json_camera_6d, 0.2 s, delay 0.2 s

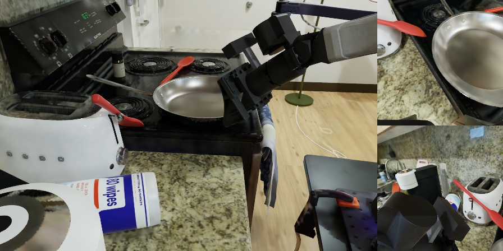R 112 -21 716, -59 33 74, 60 -43 67, 74. Camera 491, 0 -87 -50
{"arm": {"position": [0.112, -0.021, 0.716], "rotation": [-0.538, -0.841, -0.055, 0.602, -0.429, 0.673], "gripper": 0.074}}

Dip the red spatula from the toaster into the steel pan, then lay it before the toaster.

{"arm": {"position": [0.073, -0.014, 0.688], "rotation": [-0.620, -0.741, -0.257, 0.356, -0.559, 0.749], "gripper": 0.074}}
